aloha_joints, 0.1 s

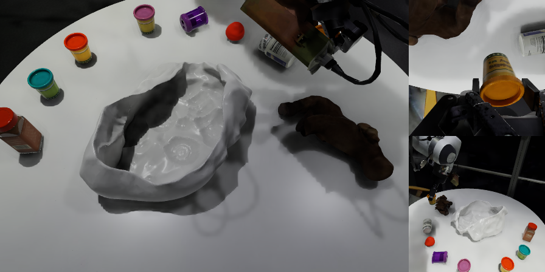R joints -13 50 35 -93 -4 128 -111, 600 261 158, -24 35 -91, -80 -60 -2, 51. Camera 1008 52 563, -46 0 -89, -1 100 0
[-0.227, 0.868, 0.611, -1.621, -0.068, 2.227, -1.945, 0.61]

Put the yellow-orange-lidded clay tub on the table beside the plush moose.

[-0.150, 0.991, 0.581, -1.503, -0.161, 2.174, -2.028, 0.13]
